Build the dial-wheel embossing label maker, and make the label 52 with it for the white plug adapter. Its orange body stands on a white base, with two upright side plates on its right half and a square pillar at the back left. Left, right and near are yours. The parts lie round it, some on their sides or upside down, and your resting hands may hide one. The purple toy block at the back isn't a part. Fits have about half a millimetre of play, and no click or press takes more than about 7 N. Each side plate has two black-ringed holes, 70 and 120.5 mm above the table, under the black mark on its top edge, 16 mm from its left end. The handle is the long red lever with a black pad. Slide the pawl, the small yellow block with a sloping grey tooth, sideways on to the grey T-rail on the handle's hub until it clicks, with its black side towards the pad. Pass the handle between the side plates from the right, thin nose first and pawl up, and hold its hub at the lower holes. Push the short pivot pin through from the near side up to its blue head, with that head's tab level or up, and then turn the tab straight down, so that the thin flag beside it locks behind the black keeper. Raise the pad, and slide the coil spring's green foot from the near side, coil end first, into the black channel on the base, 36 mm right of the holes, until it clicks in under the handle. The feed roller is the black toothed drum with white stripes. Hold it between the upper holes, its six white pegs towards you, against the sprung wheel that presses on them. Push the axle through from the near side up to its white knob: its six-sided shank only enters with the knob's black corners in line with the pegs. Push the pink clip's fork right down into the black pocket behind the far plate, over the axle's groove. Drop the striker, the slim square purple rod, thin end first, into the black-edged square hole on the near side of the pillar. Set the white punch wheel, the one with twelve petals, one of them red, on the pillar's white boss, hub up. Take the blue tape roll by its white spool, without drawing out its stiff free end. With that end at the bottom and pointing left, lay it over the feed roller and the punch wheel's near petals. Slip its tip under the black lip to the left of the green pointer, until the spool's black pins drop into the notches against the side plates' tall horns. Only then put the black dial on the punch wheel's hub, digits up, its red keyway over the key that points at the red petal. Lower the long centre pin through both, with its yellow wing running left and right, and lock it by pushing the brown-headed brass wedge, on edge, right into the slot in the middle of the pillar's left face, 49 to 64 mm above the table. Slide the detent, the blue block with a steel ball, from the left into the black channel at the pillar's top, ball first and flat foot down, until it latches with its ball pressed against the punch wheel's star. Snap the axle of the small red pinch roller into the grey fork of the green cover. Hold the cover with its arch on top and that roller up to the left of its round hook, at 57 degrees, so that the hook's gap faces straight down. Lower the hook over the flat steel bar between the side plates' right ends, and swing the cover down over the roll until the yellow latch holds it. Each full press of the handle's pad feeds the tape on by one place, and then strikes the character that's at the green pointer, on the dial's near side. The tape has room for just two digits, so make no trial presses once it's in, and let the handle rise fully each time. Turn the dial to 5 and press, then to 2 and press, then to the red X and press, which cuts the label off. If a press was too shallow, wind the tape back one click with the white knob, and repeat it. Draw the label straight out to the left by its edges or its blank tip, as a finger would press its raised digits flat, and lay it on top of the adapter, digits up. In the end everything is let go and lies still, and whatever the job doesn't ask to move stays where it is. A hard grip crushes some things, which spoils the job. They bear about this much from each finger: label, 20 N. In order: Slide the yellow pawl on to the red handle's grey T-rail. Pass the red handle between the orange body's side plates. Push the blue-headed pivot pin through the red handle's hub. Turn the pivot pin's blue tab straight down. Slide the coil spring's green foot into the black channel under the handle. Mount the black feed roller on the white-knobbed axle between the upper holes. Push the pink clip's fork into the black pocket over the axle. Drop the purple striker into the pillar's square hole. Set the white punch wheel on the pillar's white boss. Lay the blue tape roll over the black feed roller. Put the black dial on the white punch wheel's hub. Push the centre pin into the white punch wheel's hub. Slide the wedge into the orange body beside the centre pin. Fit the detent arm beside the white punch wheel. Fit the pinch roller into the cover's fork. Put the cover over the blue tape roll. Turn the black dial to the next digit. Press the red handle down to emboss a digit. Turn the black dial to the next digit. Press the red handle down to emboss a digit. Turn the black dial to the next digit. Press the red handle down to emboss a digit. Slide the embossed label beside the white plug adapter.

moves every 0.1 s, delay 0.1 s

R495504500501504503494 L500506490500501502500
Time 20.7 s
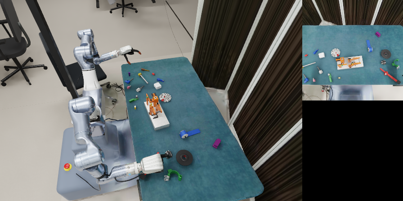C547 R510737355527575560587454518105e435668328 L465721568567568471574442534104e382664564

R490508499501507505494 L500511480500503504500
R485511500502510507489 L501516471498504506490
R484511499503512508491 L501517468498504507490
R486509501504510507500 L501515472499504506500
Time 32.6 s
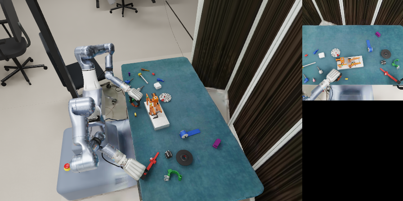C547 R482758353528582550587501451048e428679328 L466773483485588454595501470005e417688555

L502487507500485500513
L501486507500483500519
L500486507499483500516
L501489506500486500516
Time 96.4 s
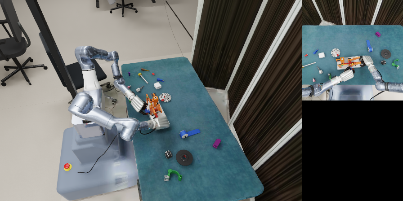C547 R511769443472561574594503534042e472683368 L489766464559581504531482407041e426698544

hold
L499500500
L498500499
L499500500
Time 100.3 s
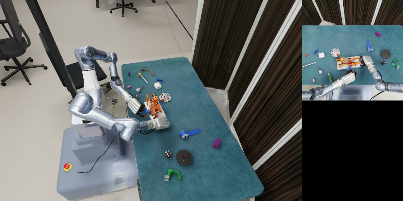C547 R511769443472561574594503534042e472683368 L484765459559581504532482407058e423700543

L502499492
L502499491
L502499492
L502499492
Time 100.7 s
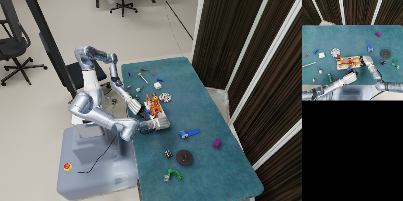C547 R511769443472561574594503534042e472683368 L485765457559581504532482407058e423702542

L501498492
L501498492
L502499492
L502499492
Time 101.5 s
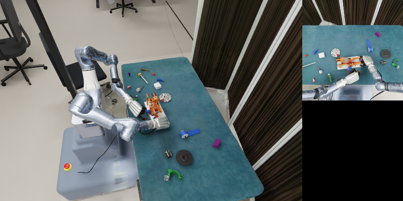C547 R511769443472561574594503534042e472683368 L487764452559581504532481407058e425703540

L504500500
L504500500
L504500501
L504500501
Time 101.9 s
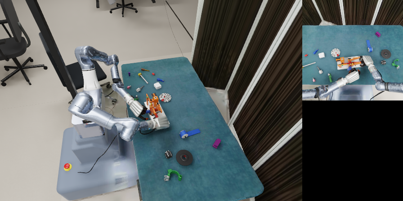C547 R511769443472561574594503534043e472683368 L489764452558581504532481407058e426703539

L504500501
L504500501
L504500502
L505500503
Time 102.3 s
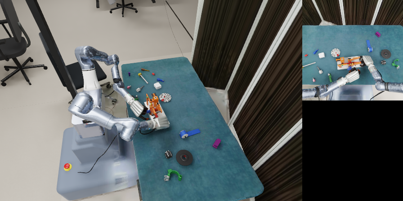C547 R511769443472561574594503534043e472683368 L489764452558581503531481407058e426702539

L500500500
L500500500500500500500
hold
hold
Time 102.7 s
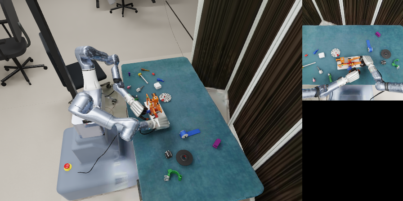C547 R511769443472561574594503534043e472683368 L489764452558582503531481407058e426702539

hold
hold
L497498503501500499500
L493496505502499499500
L493493514
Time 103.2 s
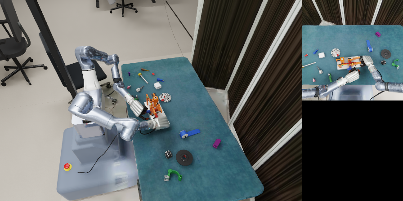C547 R511769443472561574594503534043e472683368 L489763453559580504531482407058e426701540

L493492521
L506495519
L516500511
L514506503
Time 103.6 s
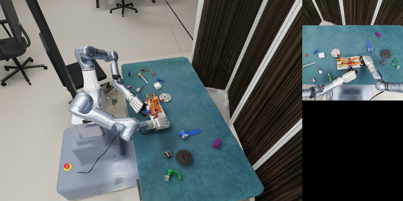C547 R511769443472561574594503534043e472683368 L490761460558581505532483407058e425698544

L506511498
L499513494
L499511495
L500506496
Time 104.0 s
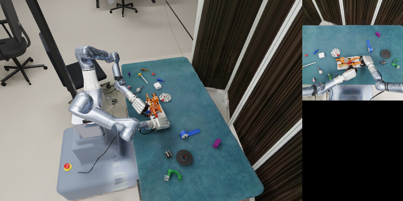C547 R511769443472561574594503534043e472683368 L492765460559581505532483407058e427699541

L500505496
L500506495
L499506495
L499507495
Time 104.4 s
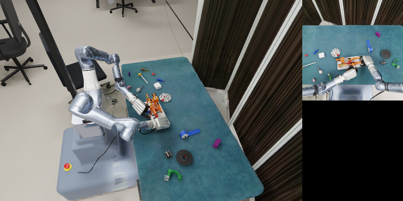C547 R511769443472561574594503534043e472683368 L493767459560580505532482407058e428701539

L499508494
L498507495
L498507495
L498508494
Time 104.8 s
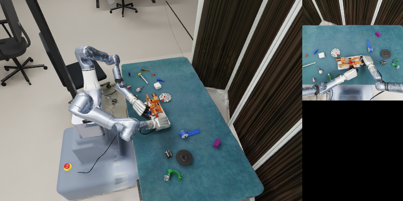C547 R511769443472561574594503534043e472683368 L493767458560580505532481407058e428702538

L497508495
L497506496
L498503498
L499501499
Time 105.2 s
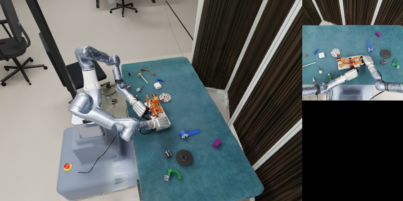C547 R511769443472561574594503534043e472683368 L493769456559580505532483407058e428703537

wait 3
L493500499
L486499498
L484497495
L486495493
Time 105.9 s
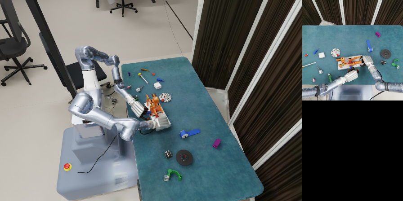C547 R511769443472561574594503534043e472683368 L490769455559580505531483407058e427703538

L491497495
L499493491
L504488485
L505490487
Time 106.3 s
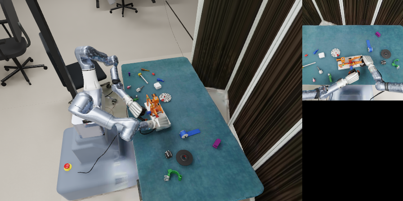C547 R511769443472561574594503534043e472683368 L487766452559580506532483407058e425704538

L505495495
L505497499
L503498500
hold
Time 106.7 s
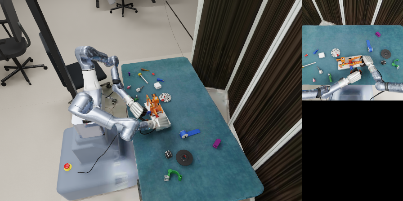C547 R511769443472561574594503534043e472683368 L489764449559581505532482407058e426704537

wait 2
L502500501
L503500500
L503500500
L502500500
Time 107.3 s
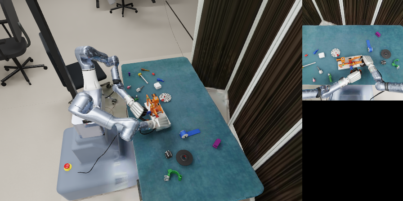C547 R511769443472561574594503534043e472683368 L490764449559581505532483407058e426704537

L502500501
L502500501
L502500501
hold
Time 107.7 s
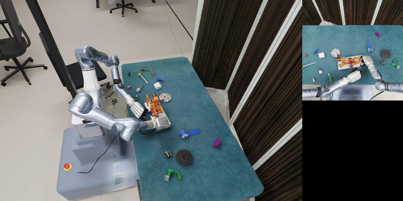C547 R511769443472561574594503534043e472683368 L490763449559581505532483407058e427704537

L502501501
L502501501
L502500501
L502499501
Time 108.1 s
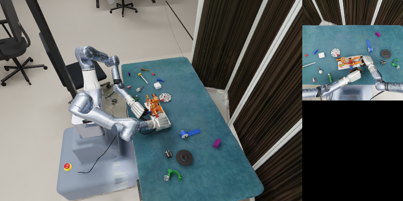C547 R511769443472561574594503534043e472683368 L491764449558581505532483407059e427703537

L502499501
L502500501e506496499
L502500501e506496499
L503500502
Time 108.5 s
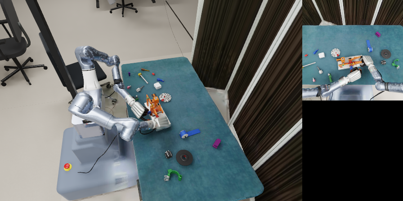C547 R511769443472561574594503534043e472683368 L491764449559581505531483407059e428703537

L503500502
L503500502
L504499502
L500500500
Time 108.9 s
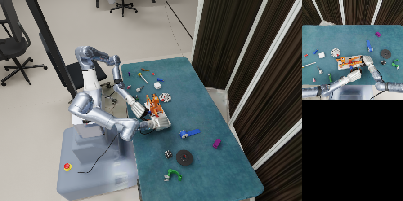C547 R511769443472561574594503534043e472683368 L491764449558581504531483407059e429702536

hold
hold
hold
hold
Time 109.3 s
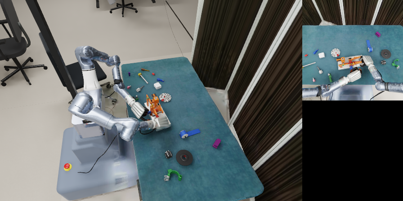C547 R511769443472561574594503534043e472683368 L491764449559581505532483407059e428703536

L498500501
L495501502500501498500
L493502502500501497500
L494502502
L496502503501500499500
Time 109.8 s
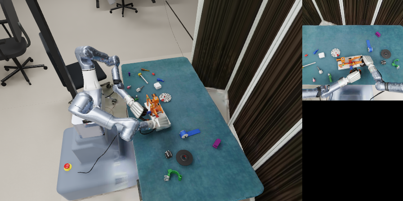C547 R511769443472561574594503534043e472683368 L489764450561579505531482407059e427703537

L497503505
L497504506500501499500
L498504507500501498500
L499504507
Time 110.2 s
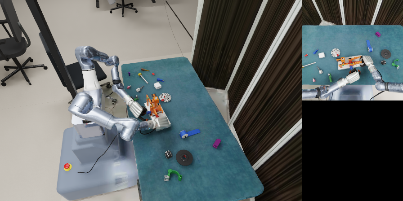C547 R511769443472561574594503534043e472683368 L488765452562579505530482407059e427703537

L498504506501500498500
L498504506
L497504505
L501501504501500499500
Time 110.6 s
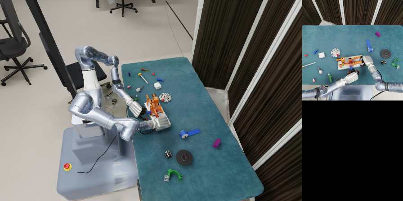C547 R511769443472561574594503534043e472683368 L488767455563577505530482406059e426704538

L504499504502500497500
L506499504501500497500
L505499503
L505499501
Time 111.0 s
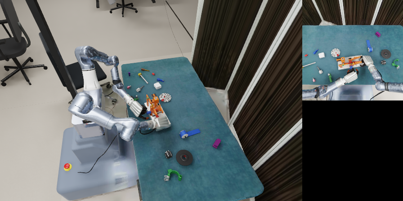C547 R511769443472561574594503534043e472683368 L489767456565575507530482406059e426704538

L507500500
L508501501
L505500501
L503501498
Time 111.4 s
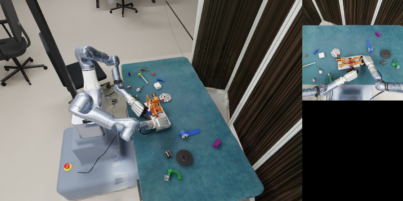C547 R511769443472561574594503534043e472683368 L492767457565575507530482406059e427703537

L502502497
L501502497
L500502497
L500502497
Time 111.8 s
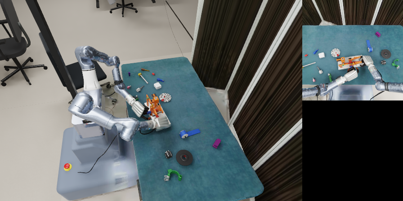C547 R511769443472561574594503534043e472683368 L493768456566575507530482406059e428704536

L500502497
L500502497
L500502497501501499500
L500502497e505499495
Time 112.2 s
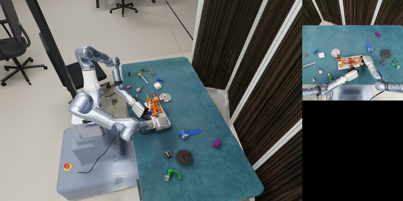C547 R511769443472561574594503534043e472683368 L493769456566575507530482406059e428704535

L500502497
L501502496
L500502496
L500502497
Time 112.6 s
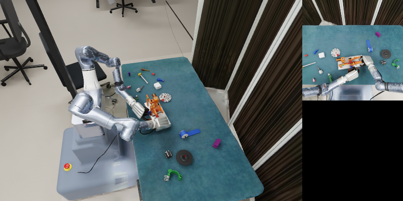C547 R511769443472561574594503534043e472683368 L493769454566574507529482406059e429704533

L500502497
L501502497
L501501497
L500501498
